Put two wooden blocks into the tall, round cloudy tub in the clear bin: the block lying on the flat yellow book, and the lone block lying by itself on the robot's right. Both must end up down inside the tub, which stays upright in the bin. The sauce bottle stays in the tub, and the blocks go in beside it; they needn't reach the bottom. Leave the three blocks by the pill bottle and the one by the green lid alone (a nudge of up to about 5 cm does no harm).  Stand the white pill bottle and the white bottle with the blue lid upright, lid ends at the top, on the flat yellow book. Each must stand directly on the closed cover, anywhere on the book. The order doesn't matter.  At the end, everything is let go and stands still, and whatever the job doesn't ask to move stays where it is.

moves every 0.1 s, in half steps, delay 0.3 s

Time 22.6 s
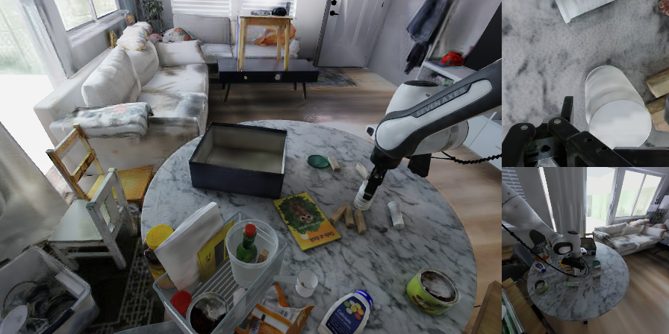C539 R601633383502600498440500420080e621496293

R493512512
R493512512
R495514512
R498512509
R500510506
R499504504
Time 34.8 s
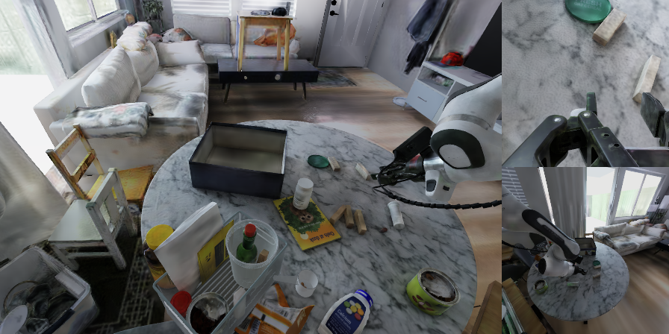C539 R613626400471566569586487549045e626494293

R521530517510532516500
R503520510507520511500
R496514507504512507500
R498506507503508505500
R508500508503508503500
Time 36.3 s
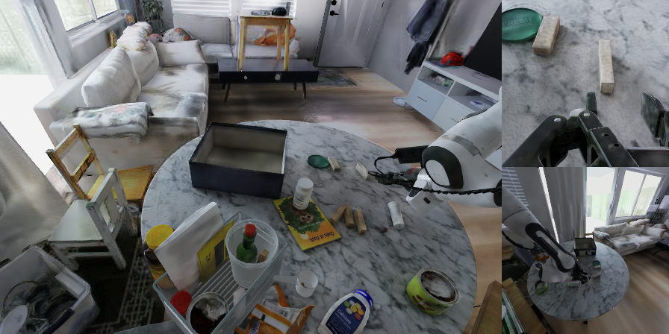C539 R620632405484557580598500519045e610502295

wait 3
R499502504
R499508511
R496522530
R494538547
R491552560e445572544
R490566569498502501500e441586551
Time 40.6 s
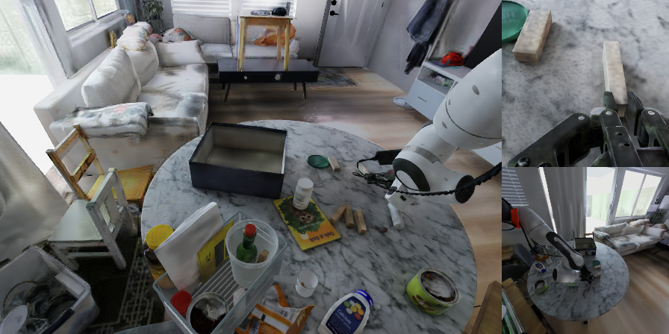C539 R617644419485558580598499519015e597518303

R421402420492436446490e517404410
R418404412496428445490
R419414408496424445490
R426420408500420446490
R428422410503418448490
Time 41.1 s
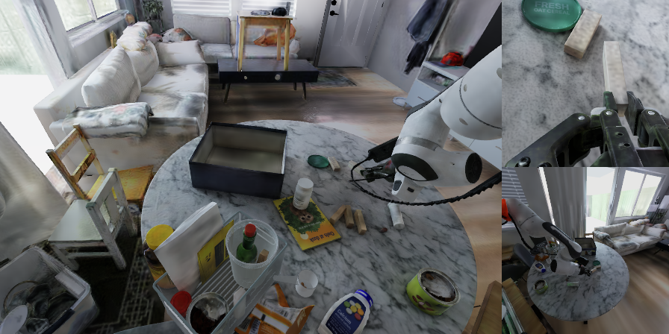C539 R605633411477567571584476550015e596510294

R429422411505414451490
R427422412508412454490
R425422412511408458490
R424424411514406459490
R424426411517406462490
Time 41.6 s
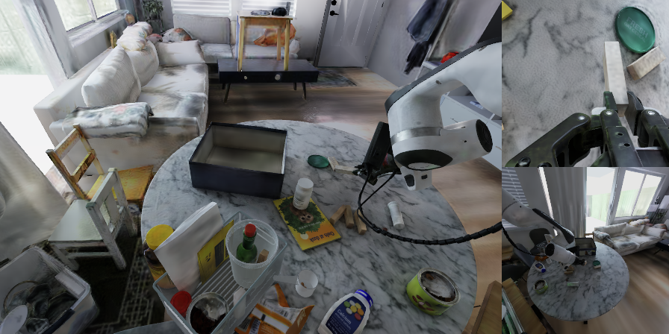C539 R590622398469577555536456582015e601499282

R424426411517404464490
R425426412520402468490
R425426412523400469490
R425426414526400474490
R426428416527400476490
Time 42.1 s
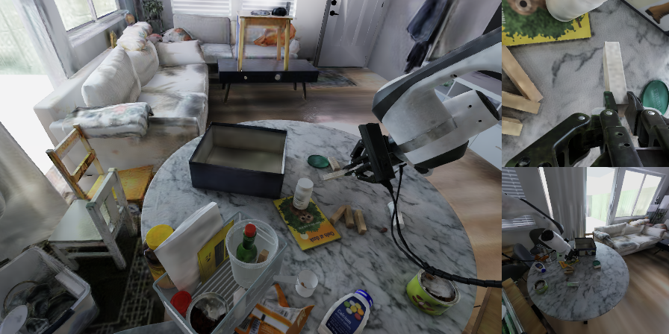C539 R574613384463584539472450582015e612490274

R424428419528398480490
R422430419528396482490
R421432420529394486490
R421432420529392486490
R421434422530392488490
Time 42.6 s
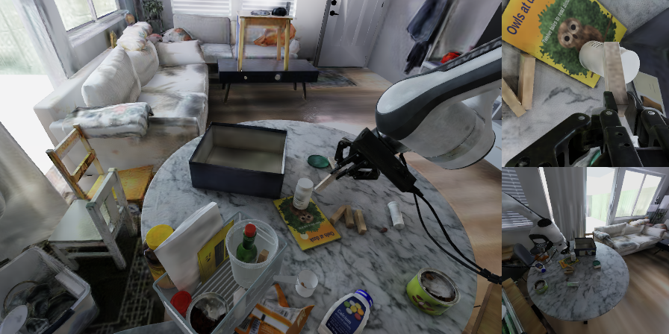C539 R560604370460588525422453541015e625485269

R420434424530392490490
R418436427533390491490
R415436432533390491490
R414438434533390493490
R413440436533390493490
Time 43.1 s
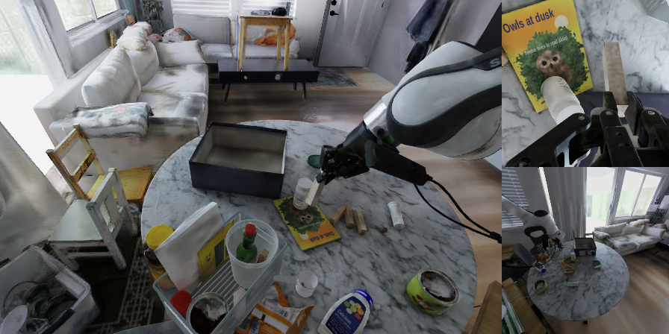C539 R545597355458590512411462476015e632483267

R411442439534388495490
R411446439534388497490
R412452441532386498490
R410460443534386497490
R409472448534388497490
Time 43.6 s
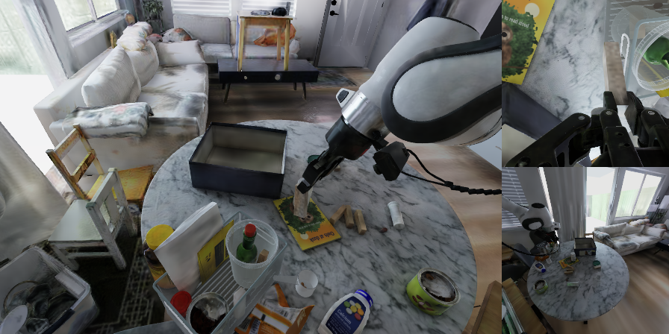C539 R530591340460592500446477419015e632483265

R408484452532390498490
R419504462529406499490
R429520474523422500490
R447522489515448502490
R460516498507468504490
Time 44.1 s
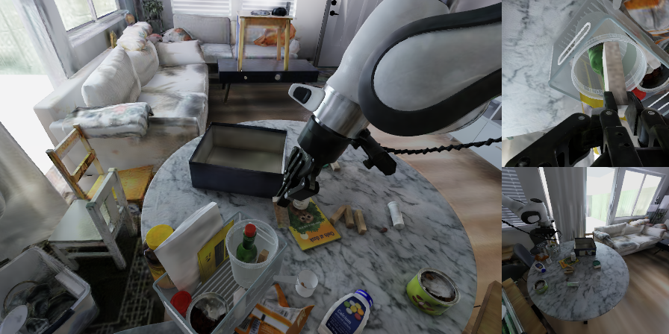C539 R517588327467594491508493401015e625483264

R471500506504482507490
R475488507502488508490
R475480507501492510490
R477476506501494510490
R477478506500494508490
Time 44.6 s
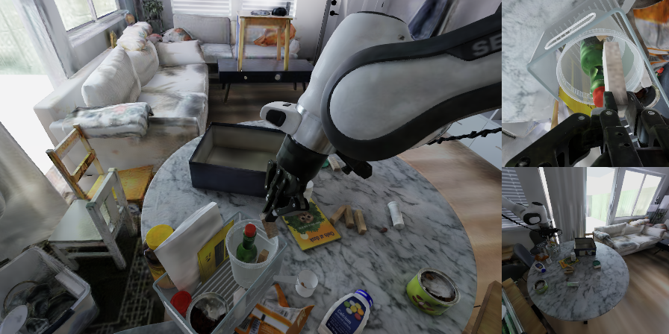C539 R513594325471595491528499404015e618485263

R479478506500494508490
R481482505500494508490
R488490503499496504490
R494496502
R501502502
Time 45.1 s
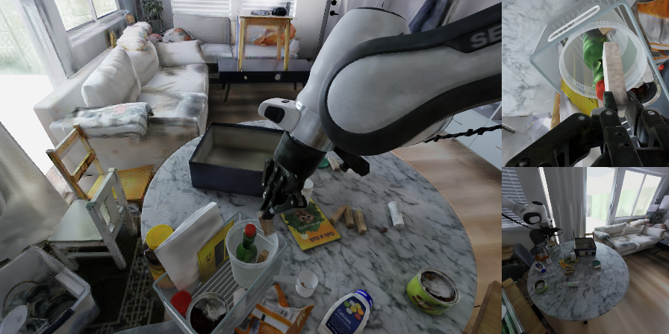C539 R511592325468594490529500404015e617485263

hold
hold
hold
hold
hold
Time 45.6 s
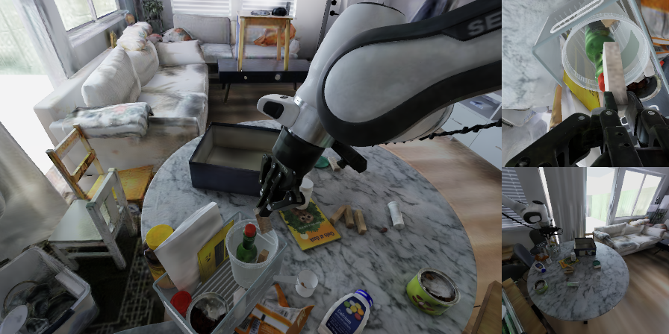C539 R510591325468594490531500405015e617485263

hold
R501502502501494502490
R501506502501490502490
R502512506501482504490
R500516508502476506490
R500514508502480506490
R501516510502480506490
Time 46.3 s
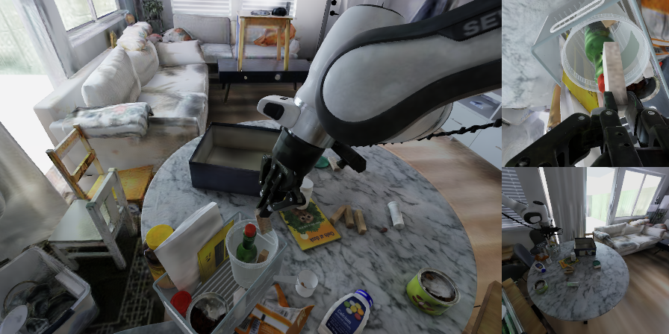C539 R510592325467594488534500406015e616486263

R498516509502478506490
R498514507501478504490
R498516509503480503490
R498518509503482503490
R498520507503482505490
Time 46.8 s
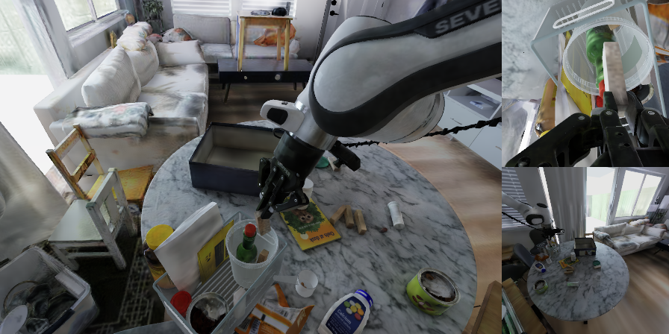C539 R510595327465592483547502412015e614487264

R498518507501484504490
R498518507501488502490
R498518507501492502490
R498520507
R499522504502496501490
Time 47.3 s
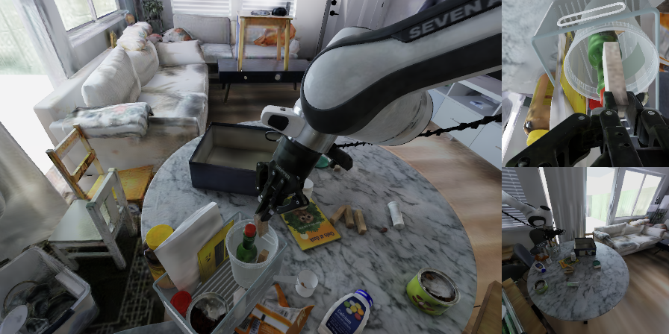C539 R510598327465592480556504417015e611488265

R499522504
R499518504
R500518506
R500518506
R498520507
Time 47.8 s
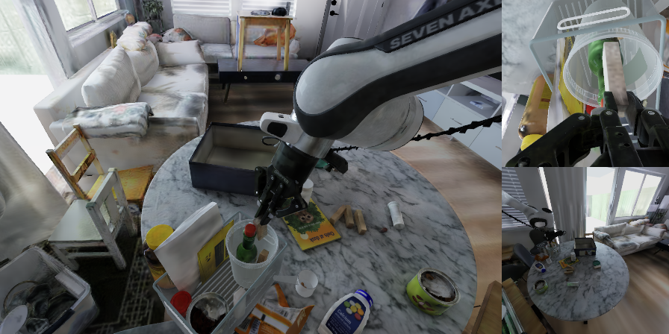C539 R510601328465591479559504419015e608489265

R498522507
R498522509
R498520509
R499520511
R498520509
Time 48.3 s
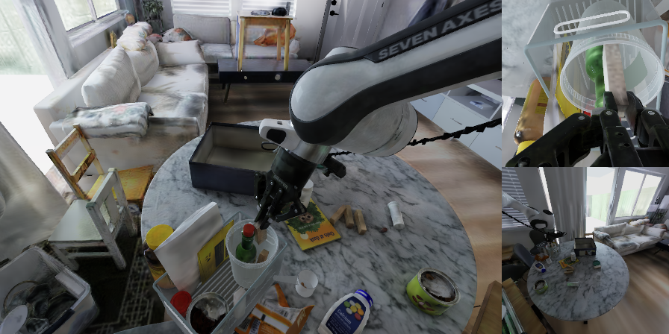C539 R510604327465591478559503419015e606490265

R498522509
R498522509
R501524510
R501522510
R501522510
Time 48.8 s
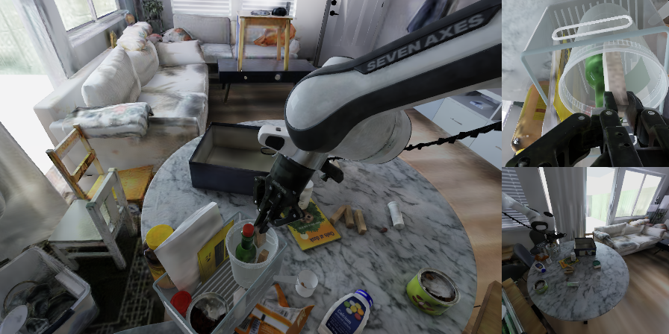C539 R510608327465591478559503419015e604491266

R500522508
R500522508
R500522508
R502522508
R502520508
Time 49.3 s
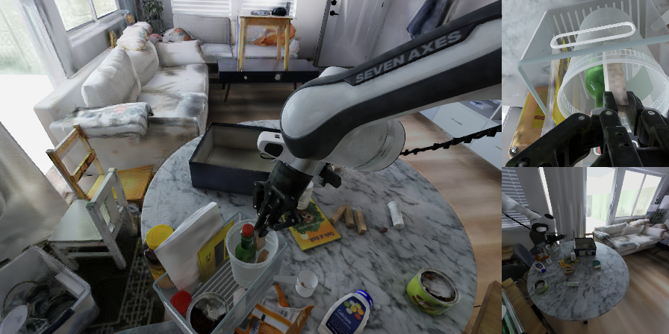C539 R510611327465591478559503419015e602492266

R502520508
R503522505
R503522505
R505524505
R505520505
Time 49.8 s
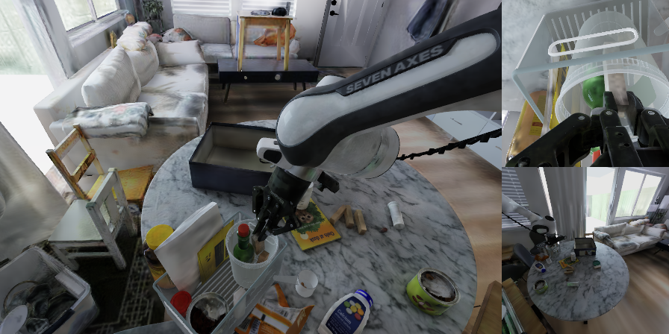C539 R510615327465591478559503419015e600493266

R505516505
R503514505
R503510505
R503506505
R503504505
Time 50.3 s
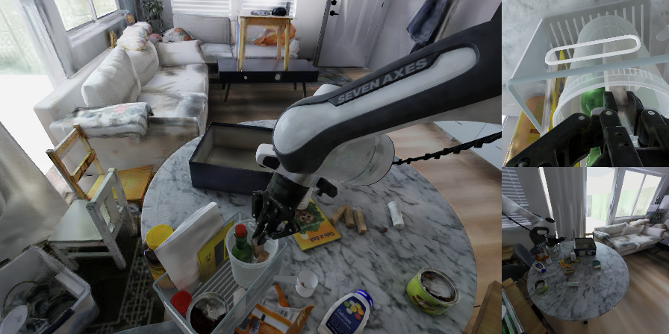C539 R510618327465591478559503419015e599495267

R503502505
R503502505
R503502505
R505502503
R506502500
R506500498
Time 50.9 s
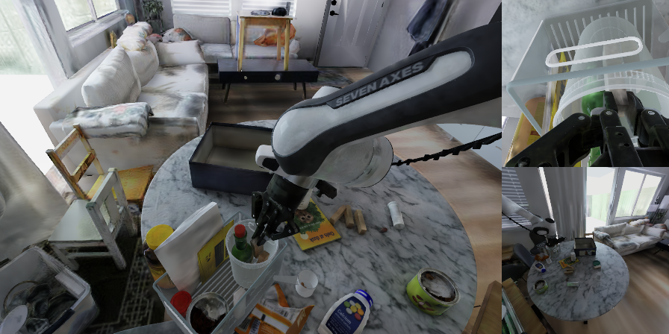C539 R509618328465591479559504419015e598495267

R506498498
R504496499
R504496499
R504496499
R504496499
